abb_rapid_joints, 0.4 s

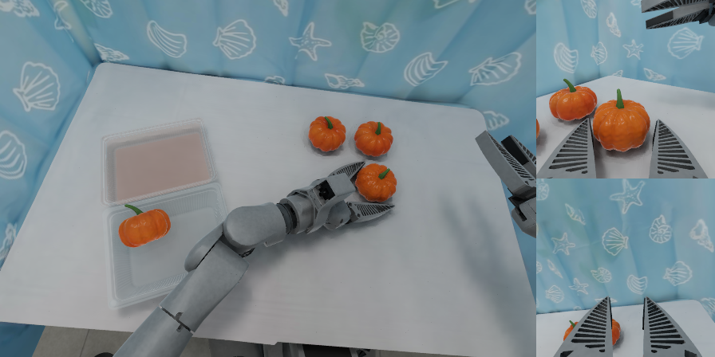R joints -129 -4 18 -155 33 -18 -1, 424 -302 203, 98 -1 -18, -6 -97 -25, 54. L joints 61 33 44 -97 -21 4 -32, 440 -165 19, 28 -92 -28, -96 -29 0, 104. Camera 236 147 560, 41 -13 -90, -14 -99 7
T_ROB_R: MoveAbsJ [-128.8,-4.2,18.3,-155.1,32.6,-18.1,-1.3], vmax, fine, tool0;
T_ROB_R: g_MoveTo 54.4;
T_ROB_L: MoveAbsJ [61.1,32.6,44.3,-96.9,-20.9,4.4,-31.6], vmax, fine, tool0;
T_ROB_L: g_MoveTo 104.5;

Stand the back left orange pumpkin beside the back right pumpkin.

T_ROB_R: g_MoveTo 53.8;
T_ROB_L: MoveAbsJ [61.7,34.7,42.7,-102.1,-22.5,8.0,-31.4], vmax, fine, tool0;
T_ROB_L: g_MoveTo 108.0;
